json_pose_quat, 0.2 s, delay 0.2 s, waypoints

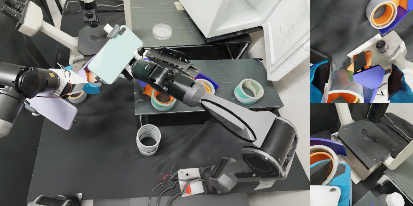R 437 50 224, 74 42 -52, 62 -72 30, 16. L 391 154 193, 56 -13 -82, 56 78 26, 81. Camera -3 5 714, 45 -14 -88, -18 -98 7
{"right": {"position": [0.437, 0.050, 0.224], "rotation": [0.038, -0.790, -0.370, -0.488], "gripper": 0.016}, "left": {"position": [0.391, 0.154, 0.193], "rotation": [0.299, 0.327, 0.896, 0.038], "gripper": 0.081}}

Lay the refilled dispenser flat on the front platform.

{"right": {"rotation": [0.041, -0.791, -0.367, -0.488], "gripper": 0.000}, "left": {"position": [0.367, 0.172, 0.191], "rotation": [0.296, 0.324, 0.898, 0.043], "gripper": 0.082}}
